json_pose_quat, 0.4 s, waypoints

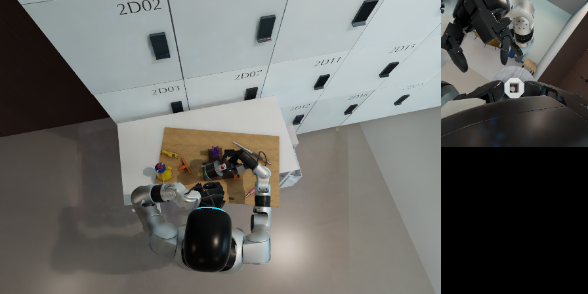R 283 -17 215, -52 85 0, 74 45 50, 21, tips -27 71 135, -26 98 126, -55 42 57. L 190 30 194, 50 22 -84, -30 -86 -40, 66, tips 33 43 129, 36 122 128, 56 43 50. Camera -14 -21 1181, 36 2 -93, 8 -100 1
{"right": {"position": [0.283, -0.017, 0.215], "rotation": [0.507, -0.171, -0.685, -0.495], "gripper": 0.021, "thumb": [-0.027, 0.071, 0.135], "index": [-0.026, 0.098, 0.126], "middle": [-0.055, 0.042, 0.057]}, "left": {"position": [0.190, 0.030, 0.194], "rotation": [0.165, -0.937, 0.203, -0.232], "gripper": 0.066, "thumb": [0.033, 0.043, 0.129], "index": [0.036, 0.122, 0.128], "middle": [0.056, 0.043, 0.050]}}

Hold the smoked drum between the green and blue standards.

{"right": {"position": [0.284, -0.016, 0.216], "gripper": 0.000, "thumb": [-0.026, 0.071, 0.135], "index": [-0.026, 0.099, 0.127]}, "left": {"position": [0.213, 0.024, 0.196], "rotation": [0.292, -0.825, 0.292, -0.387], "gripper": 0.072, "thumb": [0.032, 0.044, 0.129], "index": [0.036, 0.121, 0.129]}}
